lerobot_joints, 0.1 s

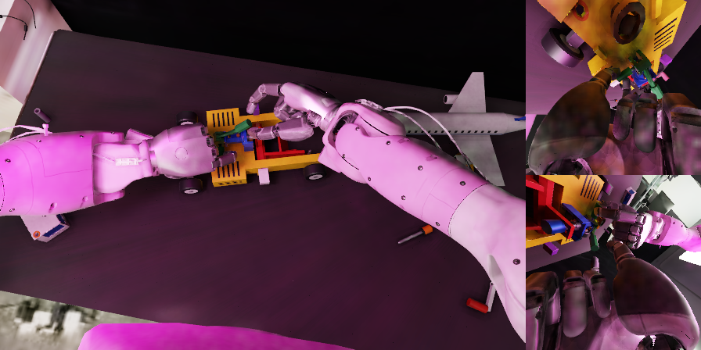R joints 86 -18 -31 60 -38 -8 20, 524 67 142, -23 78 -58, -97 -20 12, 33, tips -49 -75 199, -46 -117 199, -26 -78 97, -6 -81 91, 13 -87 80. L joints 92 -40 -49 80 -134 -48 -9, 471 124 68, 44 -28 -85, 42 -78 47, 12, tips -46 88 189, -47 108 190, -28 80 95, -8 83 91, 11 89 80. Camera 220 2 802, 30 5 -95, 16 -99 0
{"right_j1.pos": 85.5, "right_j2.pos": -18.2, "right_j3.pos": -30.7, "right_j4.pos": 60.0, "right_j5.pos": -38.4, "right_j6.pos": -7.9, "right_j7.pos": 20.0, "right_grip.pos": 36, "right_thumb_x.pos": -49.1, "right_thumb_y.pos": -74.9, "right_thumb_z.pos": 199.4, "right_index_x.pos": -46.2, "right_index_y.pos": -116.8, "right_index_z.pos": 198.6, "right_middle_x.pos": -26.1, "right_middle_y.pos": -78.4, "right_middle_z.pos": 96.9, "right_ring_x.pos": -6.4, "right_ring_y.pos": -81.1, "right_ring_z.pos": 91.3, "right_little_x.pos": 12.7, "right_little_y.pos": -87.2, "right_little_z.pos": 79.9, "left_j1.pos": 92.0, "left_j2.pos": -39.5, "left_j3.pos": -49.5, "left_j4.pos": 79.9, "left_j5.pos": -134.1, "left_j6.pos": -48.2, "left_j7.pos": -9.4, "left_grip.pos": 13, "left_thumb_x.pos": -46.0, "left_thumb_y.pos": 87.7, "left_thumb_z.pos": 189.2, "left_index_x.pos": -46.8, "left_index_y.pos": 108.5, "left_index_z.pos": 190.4, "left_middle_x.pos": -27.9, "left_middle_y.pos": 80.4, "left_middle_z.pos": 94.6, "left_ring_x.pos": -8.5, "left_ring_y.pos": 82.7, "left_ring_z.pos": 90.8, "left_little_x.pos": 10.7, "left_little_y.pos": 88.9, "left_little_z.pos": 80.4}

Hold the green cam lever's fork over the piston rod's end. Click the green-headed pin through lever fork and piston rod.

{"right_j1.pos": 85.6, "right_j2.pos": -18.2, "right_j3.pos": -30.7, "right_j4.pos": 60.0, "right_j5.pos": -38.3, "right_j6.pos": -8.0, "right_j7.pos": 19.9, "right_grip.pos": 38, "right_thumb_x.pos": -49.0, "right_thumb_y.pos": -75.0, "right_thumb_z.pos": 199.3, "right_index_x.pos": -46.2, "right_index_y.pos": -116.7, "right_index_z.pos": 198.5, "right_middle_x.pos": -26.1, "right_middle_y.pos": -78.5, "right_middle_z.pos": 96.9, "right_ring_x.pos": -6.4, "right_ring_y.pos": -81.1, "right_ring_z.pos": 91.3, "right_little_x.pos": 12.7, "right_little_y.pos": -87.2, "right_little_z.pos": 79.9, "left_j1.pos": 92.0, "left_j2.pos": -39.5, "left_j3.pos": -49.5, "left_j4.pos": 79.9, "left_j5.pos": -134.1, "left_j6.pos": -48.2, "left_j7.pos": -9.4, "left_grip.pos": 0, "left_thumb_x.pos": -46.1, "left_thumb_y.pos": 87.6, "left_thumb_z.pos": 189.3, "left_index_x.pos": -47.0, "left_index_y.pos": 108.9, "left_index_z.pos": 190.6, "left_middle_x.pos": -27.8, "left_middle_y.pos": 80.4, "left_middle_z.pos": 94.7, "left_ring_x.pos": -8.5, "left_ring_y.pos": 82.8, "left_ring_z.pos": 90.6, "left_little_x.pos": 10.7, "left_little_y.pos": 88.9, "left_little_z.pos": 80.4}
